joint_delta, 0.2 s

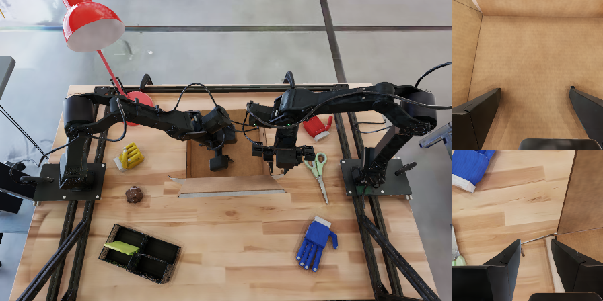R joints -17 100 69 -66 -28 -101, 4 -166 98, -48 3 -87, 12 99 -3, 34. L joints 16 120 70 -5 8 12, 110 -22 14, 2 -58 -81, -100 -3 0, 75. Camera -253 8 834, 40 -2 -92, -2 -100 1

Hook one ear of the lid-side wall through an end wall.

R512469469558499625516 L498510509480495500501
